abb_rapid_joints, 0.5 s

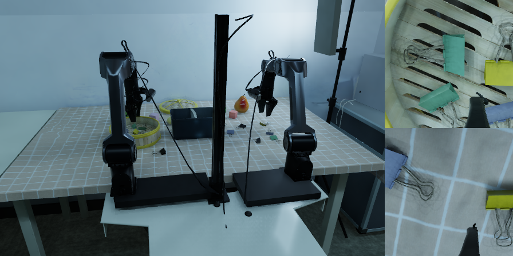R joints -7 123 -100 0 73 -108, 420 -341 73, 0 0 -100, 97 23 -1, 51. L joints -5 107 -82 -2 66 104, 378 267 103, 5 -2 -100, -95 30 -6, 48. Camera -801 186 565, 90 -13 -41, -14 -99 0
T_ROB_R: MoveAbsJ [-7.1,122.5,-100.3,-0.1,73.5,-108.4], vmax, fine, tool0;
T_ROB_R: g_MoveTo 51.2;
T_ROB_L: MoveAbsJ [-4.8,107.5,-82.0,-1.6,66.3,104.0], vmax, fine, tool0;
T_ROB_L: g_MoveTo 48.3;

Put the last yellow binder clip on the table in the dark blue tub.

T_ROB_R: g_MoveTo 52.3;
T_ROB_L: MoveAbsJ [-4.6,108.2,-81.8,-0.9,66.4,103.9], vmax, fine, tool0;
T_ROB_L: g_MoveTo 48.7;
